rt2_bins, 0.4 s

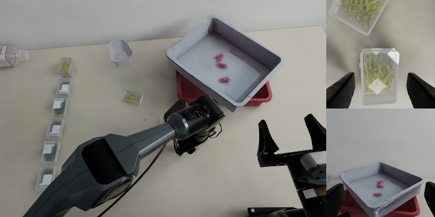R 189 -295 259, 100 3 3, 3 -100 0, 100. L 266 -135 29, 13 -2 -99, 64 -77 9, 62. Camera -3 -4 721, 49 -6 -87, -11 -99 1

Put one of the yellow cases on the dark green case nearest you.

0 128 128 128 128 128 128 0 128 129 127 128 128 128 115
